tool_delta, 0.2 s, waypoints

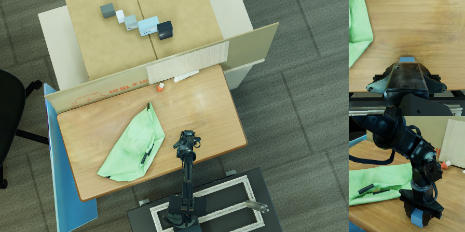R 53 1468 124, 0 100 0, 95 0 30, 28. Camera 1493, 1 99 15, 100 -1 0

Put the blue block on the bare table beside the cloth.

R519506480500500500492
